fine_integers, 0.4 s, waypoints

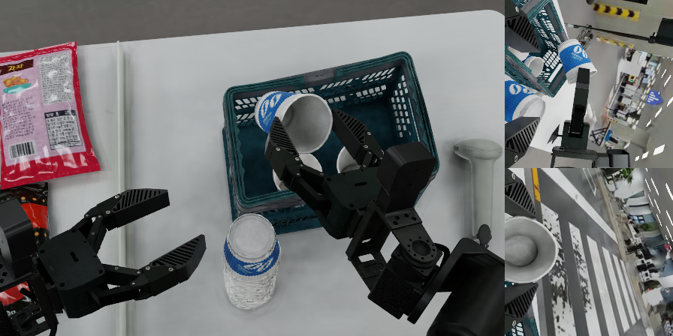R 511 -92 310, 91 31 -29, 21 -92 -32, 79. L 387 59 327, 44 -87 -21, -80 -49 35, 80. Camera 132 6 1170, 34 -3 -94, -9 -100 0
51145,-9233,31017,-22476,187,-15776,7878,38677,5854,32669,18186,-7053,11641,7990

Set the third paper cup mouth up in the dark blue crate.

56490,-9891,27590,-27580,-826,-12137,7576,33752,2837,29578,18286,-10459,13945,8006
